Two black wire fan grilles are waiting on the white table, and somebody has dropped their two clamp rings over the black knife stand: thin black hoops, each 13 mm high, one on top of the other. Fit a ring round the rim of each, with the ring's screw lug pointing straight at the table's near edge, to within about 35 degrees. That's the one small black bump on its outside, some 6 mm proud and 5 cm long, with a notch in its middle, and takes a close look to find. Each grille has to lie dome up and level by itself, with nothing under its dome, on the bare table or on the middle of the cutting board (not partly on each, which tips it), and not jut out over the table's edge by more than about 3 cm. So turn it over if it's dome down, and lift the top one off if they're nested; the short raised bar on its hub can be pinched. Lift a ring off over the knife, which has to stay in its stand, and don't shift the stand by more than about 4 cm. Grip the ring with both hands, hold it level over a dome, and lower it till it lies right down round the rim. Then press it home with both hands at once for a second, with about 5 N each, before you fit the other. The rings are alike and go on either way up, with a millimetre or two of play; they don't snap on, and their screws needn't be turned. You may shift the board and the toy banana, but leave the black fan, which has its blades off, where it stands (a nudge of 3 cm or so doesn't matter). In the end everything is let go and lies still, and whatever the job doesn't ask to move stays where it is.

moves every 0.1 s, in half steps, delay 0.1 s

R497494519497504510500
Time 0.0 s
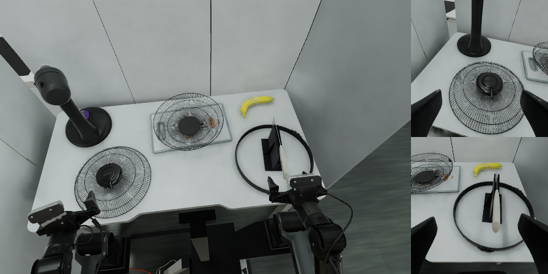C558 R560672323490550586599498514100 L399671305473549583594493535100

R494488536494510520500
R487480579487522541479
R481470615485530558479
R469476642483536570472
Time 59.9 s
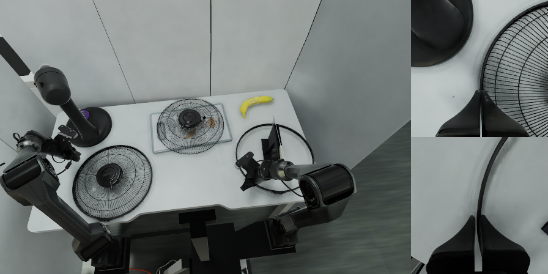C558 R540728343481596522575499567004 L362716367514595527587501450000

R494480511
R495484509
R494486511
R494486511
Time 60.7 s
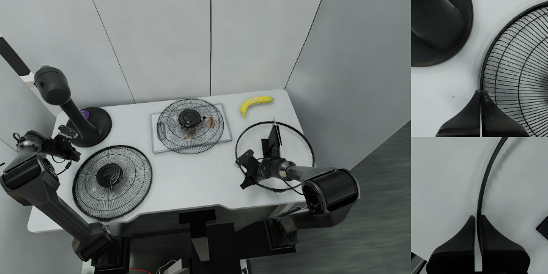C558 R539726344480595523574499567004 L362716367514595527587501450000

hold
hold
hold
R500506500
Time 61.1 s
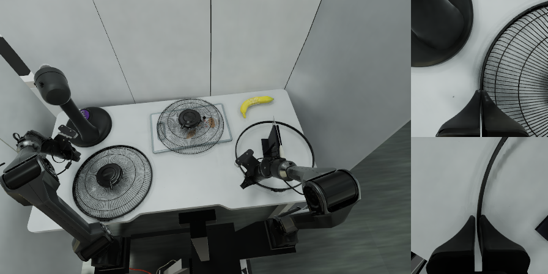C558 R539725345480595524574499567004 L362716367514595527587501450000

R500512500
R500528500
R500542500
R502544496499502497500
R505540496
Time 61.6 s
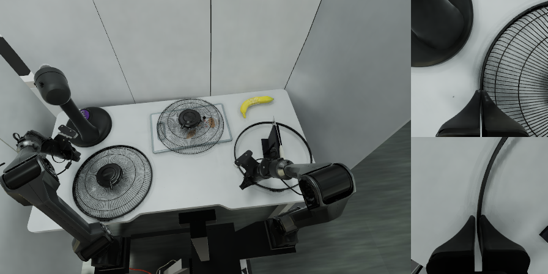C558 R538729345479595524573499568004 L362716367514595527587501450000

R506528497
R506520497
R507514495
R508512493
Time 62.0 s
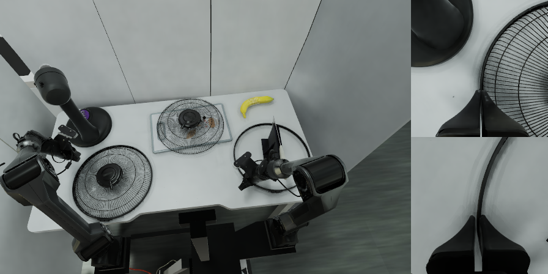C558 R538732346480595524574499568004 L362716367514595527587501450000

R509510491
R509510491
R509510491
R507508492
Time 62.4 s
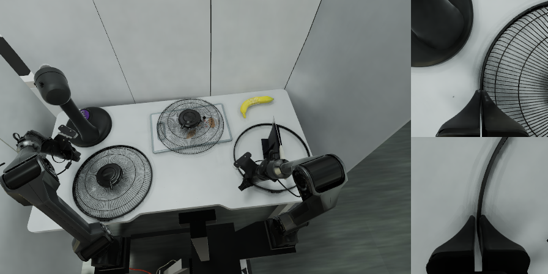C558 R538732345480595524574498568004 L362716367514595527587501450000

R505504496
hold
hold
hold
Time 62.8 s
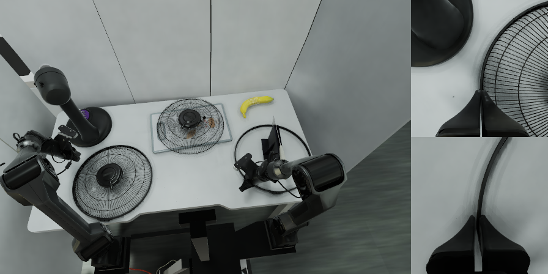C558 R539733345481595524574498567004 L362716367514595527587501450000

R500500500500500500522
R500500500501500498522
R498496499500500500512
R499492497
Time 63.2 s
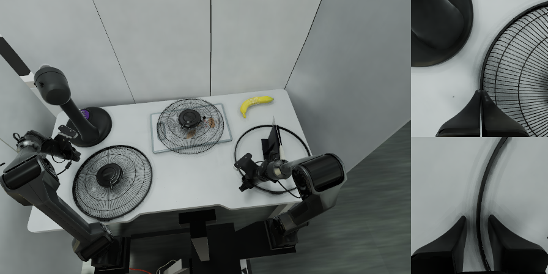C558 R539733345481595524574498567025 L362716367514595527587501450000

R498474499
R496456498500498504500
R496450498497498505500
R498452499
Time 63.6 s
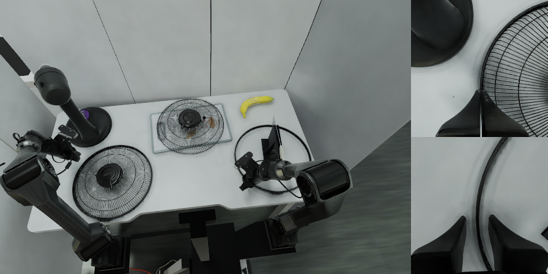C558 R539729345481595525574498567026 L362716367514595527587501450000

R499466502
R501480503
R501488503
R500492504
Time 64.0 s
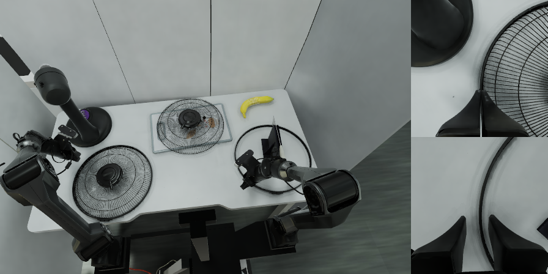C558 R539725344479595523573500568026 L362716367514595527587501450000

R500492504
R500492504
R500492504
R498496504
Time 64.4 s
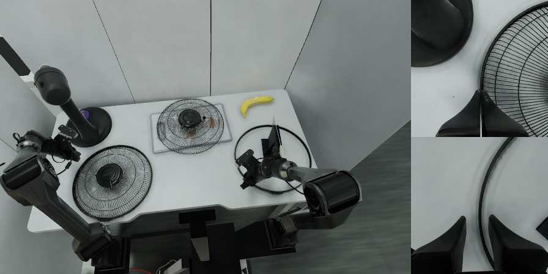C558 R539725344479595523573500568026 L362716367514595527587501450000

hold
hold
hold
R500510500501500503500
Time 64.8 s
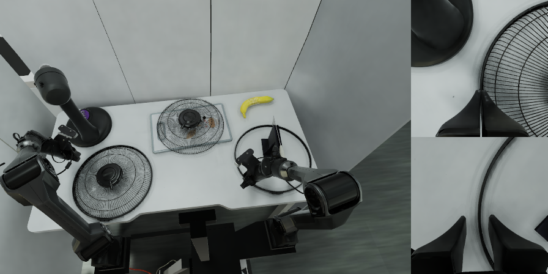C558 R539724344479595523574500568026 L362716367514595527587501450000

R502518501
R504538502
R507556499
R508556498497502496500
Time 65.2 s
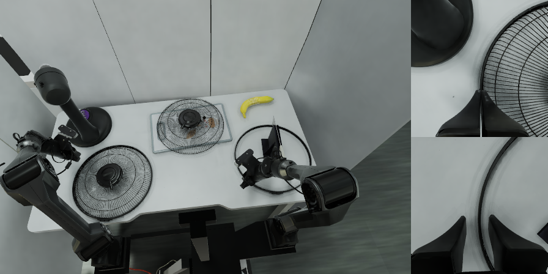C558 R538727345477594523573501568026 L362716367514595527587501450000

R511548497497502494500
R511532497498504495500
R508520493
R509512491
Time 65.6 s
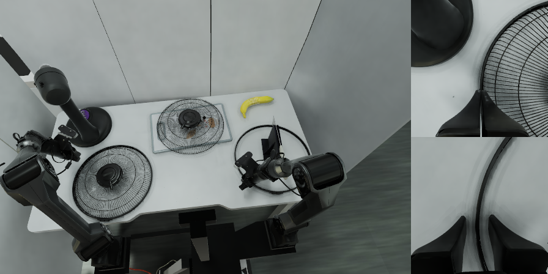C558 R538733346477594524574501568026 L362716367514595527587501450000

R508510489
R508510489496500495500
R508510489496502495500
R507510490
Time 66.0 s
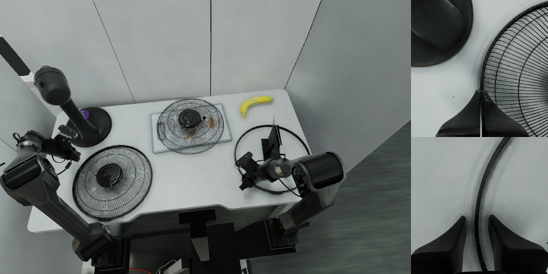C558 R538733346478594524574500568026 L362716367514595527587501450000

R506508489
R506508489
R506508489
R506508489
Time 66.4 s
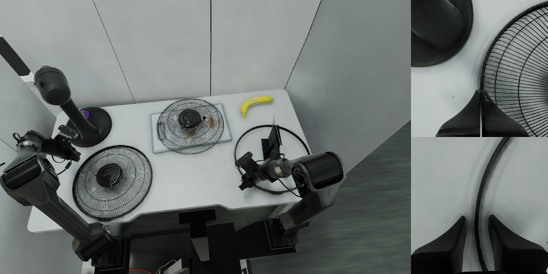C558 R538733346478595524574500567026 L362716367514595527587501450000

R506508489
R506508489
R506508489
R506508489
R506508489
R506504489498498499500
R506498489
R506498489
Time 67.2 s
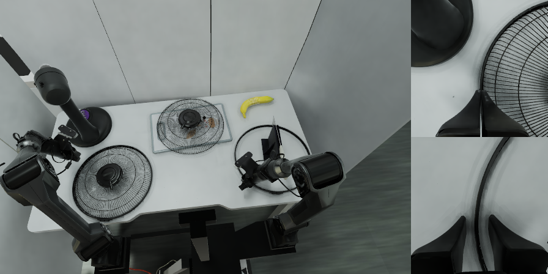C558 R538733346478595524574500567026 L362716367514595527587501450000

R505498491
R503498495500500500480
R502498496500502500480
R502498496500500500492
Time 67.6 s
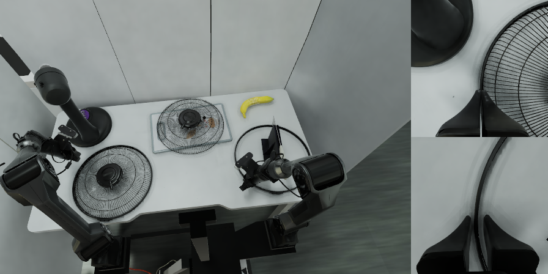C558 R539733345479595524574499567009 L362716367514595527587501450000

hold
hold
hold
R501490503
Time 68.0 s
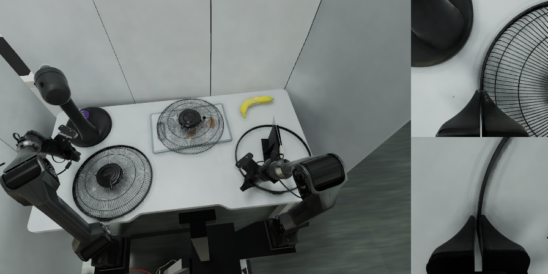C558 R539733345479595524574499567004 L362716367514595527587501450000

R501482503504500497500
R499468502
R498456504
R496460503
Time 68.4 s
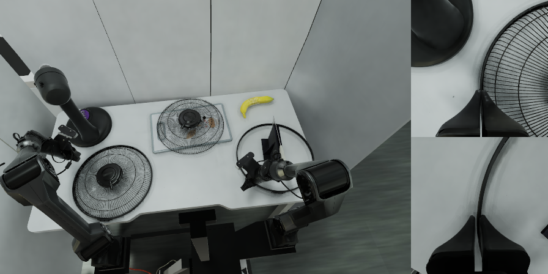C558 R540730345480595525575498566004 L362716367514595527587501450000

R497468505
R496480507
R494486511
R494492511
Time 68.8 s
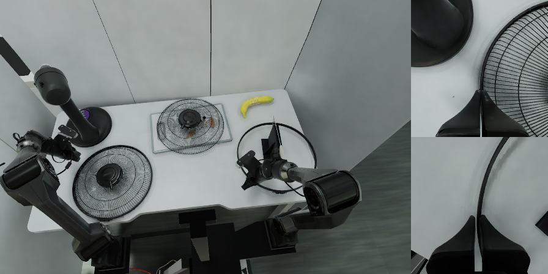C558 R540726343481595523575499566004 L362716367514595527587501450000

R494492511
R493494510
R493494510
R495494509
R497496505
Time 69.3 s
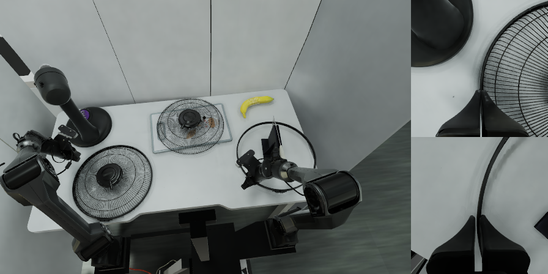C558 R540725344481595524574498567004 L362716367514595527587501450000

hold
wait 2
R498484499500498500500
R497468496500496500500
R497432494
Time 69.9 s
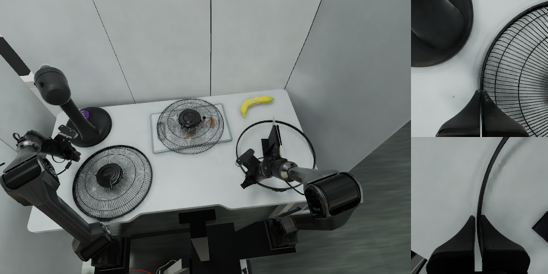C558 R539723345480595525574498567004 L362716367514595527587501450000

R497402489
R501378489
R504370488
R506374489
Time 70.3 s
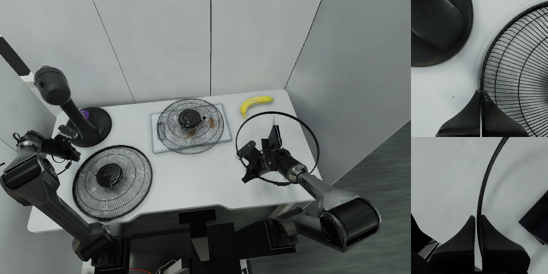C558 R538706345479594525573498568004 L362716367514595527587501450000

R506382489
R489414494496498500500 L518494505498502499514
R474440502497494501500 L535490512498504499507
R445472513497488501500 L575476520496508500517
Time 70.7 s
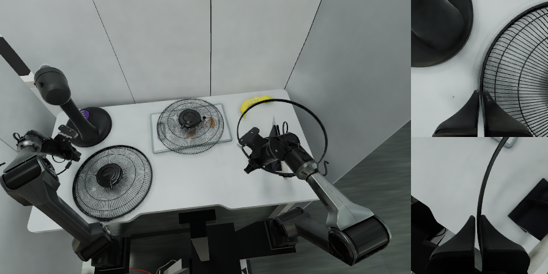C558 R537687344479594525572498569004 L363716367514595527587501450006

R425492525498484499500 L611466526494512499514
R410502531496478498500 L642458522489512499513
R405504537500474500500 L657458517489510499506
R406504540502470501500 L661458509490506501500
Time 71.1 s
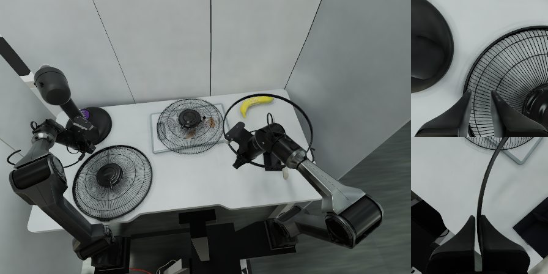C558 R526685347477595521565499576004 L381709373515596524583501444024

R406504540504468502500 L661460505491502504500
R411516538502466501500 L659460504493496508500
R412528537502464501500 L657460503496490507500
R417546537501464503500 L653458516505478507500
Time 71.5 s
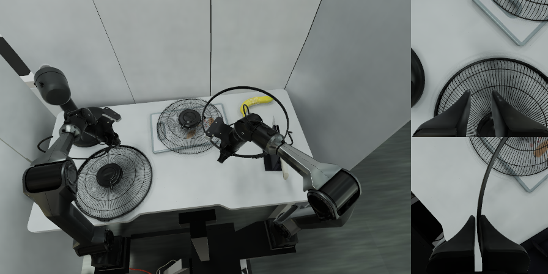C558 R512686354475595517550498587004 L408701375512597520581502442026

R420560539503464504500 L649456531514470508500
R419566540503466504500 L642462554524458502500
R417570544503468504500 L634466577532450495500
R420564543503474504500 L615486607540442485500
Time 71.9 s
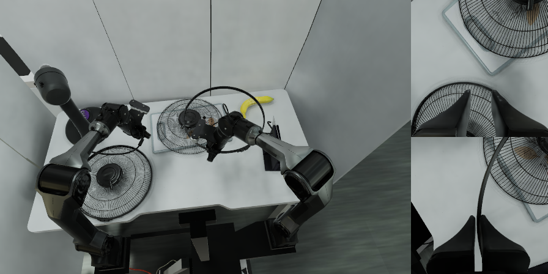C558 R499696360472595511531498595004 L434694380505596529590509456026

R425558542502478505500 L603502626541438479500
R442542532502486505500 L578514624537446477500
R458528523502492505500 L559520614534454475500
R475514514 L535516578524470481500
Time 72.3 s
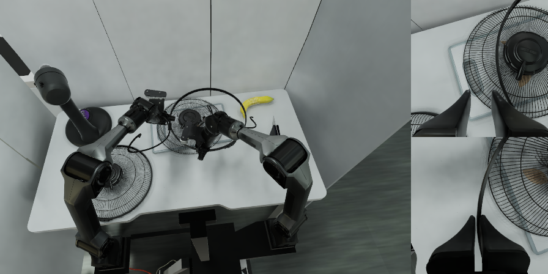C558 R490705365471595508520498598004 L450694398500587549599506489026

R485506508 L521512550516482488500
R488502505 L514506525507492495500
R491502504 L510504515505498498500
R491502504 L509504509
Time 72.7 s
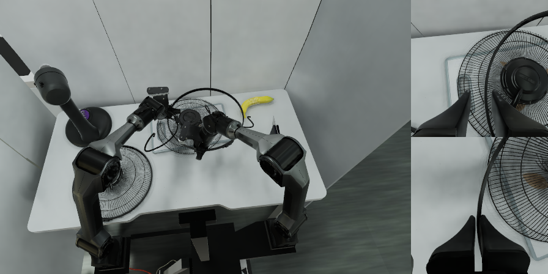C558 R488706366470595508519498598004 L452696406499583555600500501026

R491504504 L507504508
R494504503 L507506508
R495502502 L508506507
L506504506
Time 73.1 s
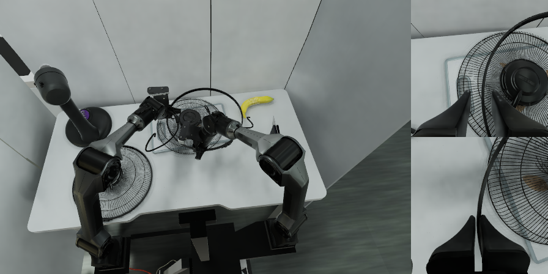C558 R487706366469595508519498598004 L452696406499583556600500501026

L504502505
L502500501
hold
hold
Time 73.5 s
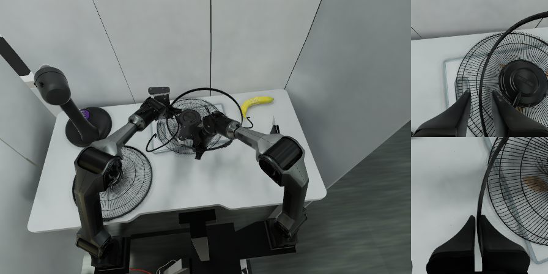C558 R487706367469595508519498598004 L453696407499583556600500501026

hold
L500508500
L499518502
L499534502
L497550501
L496548498
L495538497
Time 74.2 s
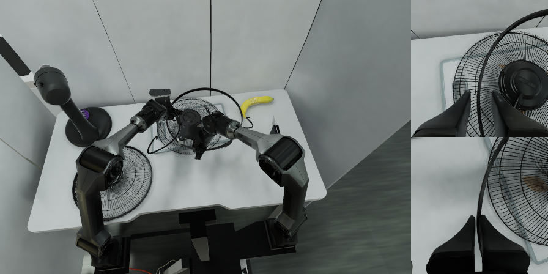C558 R487706367469595508519498598004 L454701408500582557600500500026

L495522497
L495512497
L495508497
L495508497
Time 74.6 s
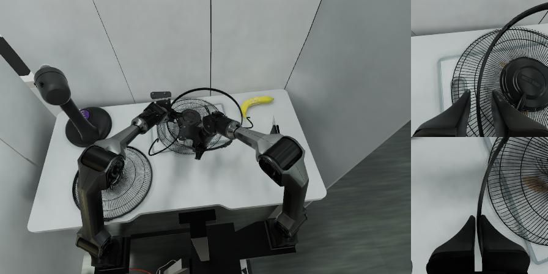C558 R487706367469595508519498598004 L454703408500582557600500500026

L495506497
L496506498
L496504498
hold
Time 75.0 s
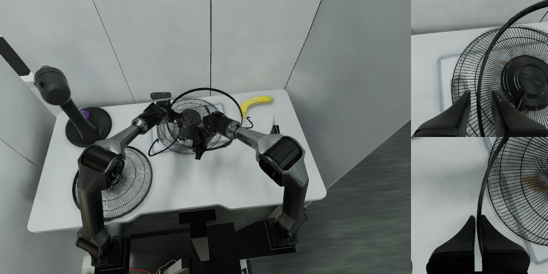C558 R487706367469595508519498598004 L453704407500582557600500500026

hold
hold
hold
L501498503501500498480
L501498503501500498480
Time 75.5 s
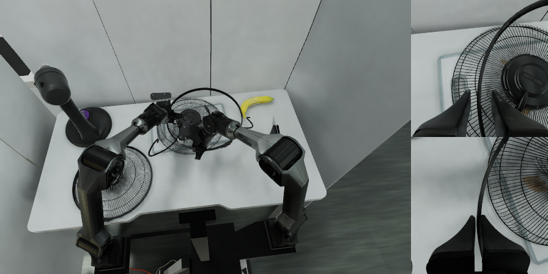C558 R487706367469595508519498598004 L453704407500583556600500500020

L500500500500500500492
hold
hold
hold
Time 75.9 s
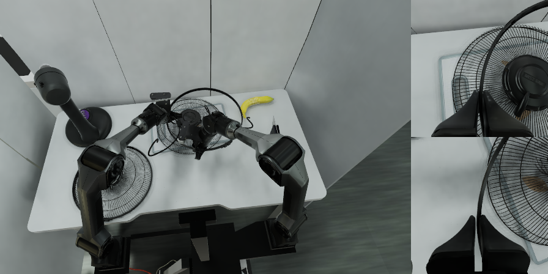C558 R487706367469595508519498598004 L453704407499582557600500501005

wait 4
R502500501501498498522 L488506518499508497500
R502500501501498498522 L477514535500516496500
R501496498498500499512 L455528580502536496500
R504494497 L440534615504552497500
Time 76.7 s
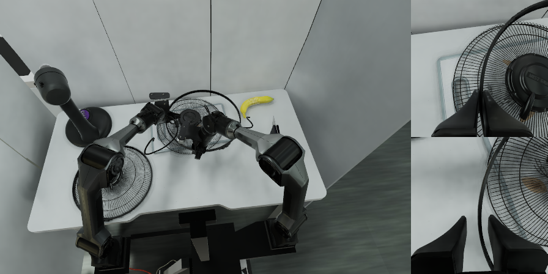C558 R486706367468594509519497598025 L451707410504584555600499495005

R504472497 L441532623504558500500
R506452494 L451528608504556500500
R513438498497506496500 L475518564502538501500
R517434502496514495500 L494508528500524500500
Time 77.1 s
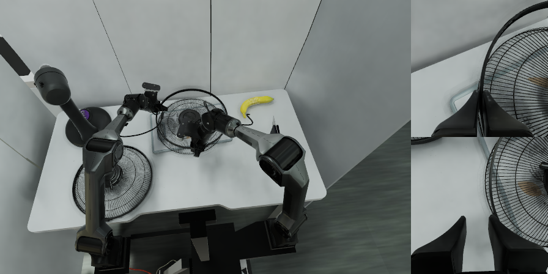C558 R486701368467594509519497598026 L440715430519583553594499467005

R529454518492538493500 L507498508498512499500
R539476533490558490500 L508492502499506497500
R554496547488580489500 L507490499
R563508559486594488500 L505490498
